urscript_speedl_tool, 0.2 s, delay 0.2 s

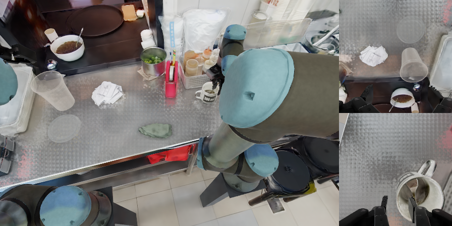R 238 696 584, 0 100 -1, -54 1 84, 36. L -444 377 405, -10 87 48, -98 1 -22, 88. Camera 808, 0 84 54, 100 0 0

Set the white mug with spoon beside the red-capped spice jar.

speedl(in_tool([0.000, 0.000, 0.041, 0.00, 0.00, 0.00]), a=5) # right
rq_move(150) # right
speedl(in_tool([0.000, 0.000, 0.000, 0.00, 0.00, 0.00]), a=5) # left
rq_move(0) # left
